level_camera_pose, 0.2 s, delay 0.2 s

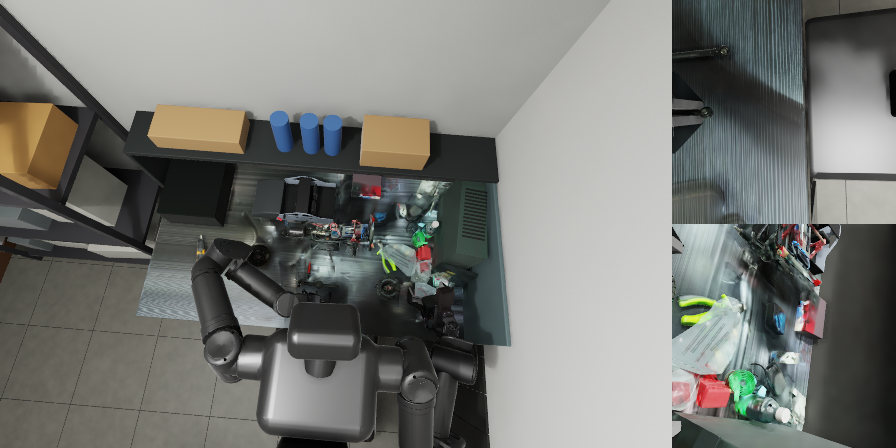R 321 1135 168, -16 57 80, 98 3 18, 107. L -64 1310 103, 1 99 11, -99 0 12, 5. Camera 1357, 1 95 32, 100 -2 0
R580784292484557580598503518107 L484827276501599511401500512005

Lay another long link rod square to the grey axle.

L485835278501599511401499511000
